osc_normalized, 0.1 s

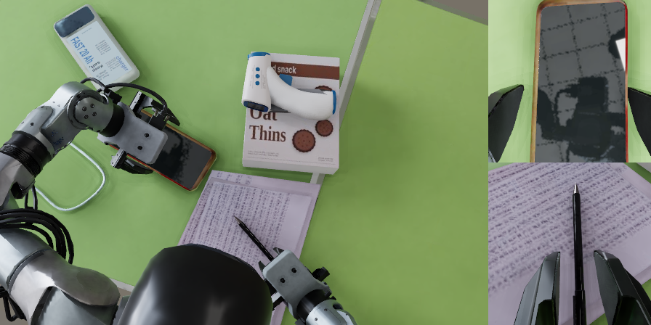R 136 -44 30, 36 66 -66, 88 -48 -1, 24. L 240 183 20, 2 -58 -81, -98 16 -14, 81. Camera 118 -6 966, 15 6 -99, 36 -93 0

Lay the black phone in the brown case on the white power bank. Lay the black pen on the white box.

[-0.002, -0.002, -0.019, -0.003, -0.003, -0.001, 0.52, 0.002, -0.002, -0.015, 0.016, 0.088, -0.006, -1.00]
